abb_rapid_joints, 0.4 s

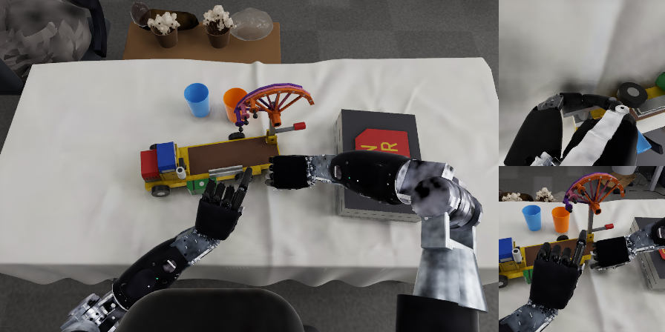R joints -96 -34 124 -71 27 -10 -32, 418 -98 13, 31 33 -89, -16 94 30, 0, tips 27 31 139, 16 53 137, 2 26 75, -14 30 76, -32 34 79. L joints -30 15 -42 -100 -92 34 30, 360 -24 202, 82 -50 27, -32 -2 95, 31, tips -16 22 141, -5 76 137, 6 33 70, 22 35 69, 39 39 69. Camera 112 -23 772, 42 0 -91, -1 -100 0
T_ROB_R: MoveAbsJ [-95.9,-34.3,124.4,-71.4,26.7,-9.7,-31.9], vmax, fine, tool0;
T_ROB_R: g_MoveTo 0.0;
T_ROB_R: Set_thumb [27.2,31.2,138.6];
T_ROB_R: Set_index [15.8,53.4,136.7];
T_ROB_R: Set_middle [1.8,26.4,74.7];
T_ROB_R: Set_ring [-14.4,29.6,76.1];
T_ROB_R: Set_little [-31.7,33.7,78.9];
T_ROB_L: MoveAbsJ [-30.0,15.0,-42.4,-99.8,-91.7,34.0,30.2], vmax, fine, tool0;
T_ROB_L: g_MoveTo 31.2;
T_ROB_L: Set_thumb [-15.7,22.4,140.7];
T_ROB_L: Set_index [-5.3,76.4,137.0];
T_ROB_L: Set_middle [5.7,33.1,69.6];
T_ROB_L: Set_ring [22.1,34.6,68.6];
T_ROB_L: Set_little [38.7,38.7,69.4];

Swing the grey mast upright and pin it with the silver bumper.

T_ROB_R: Set_thumb [26.9,31.0,138.7];
T_ROB_R: Set_index [15.7,53.2,136.6];
T_ROB_L: MoveAbsJ [-27.6,12.9,-38.2,-99.1,-82.0,28.0,37.0], vmax, fine, tool0;
T_ROB_L: g_MoveTo 30.8;
T_ROB_L: Set_thumb [-15.7,22.5,140.7];
T_ROB_L: Set_index [-5.2,75.5,136.8];
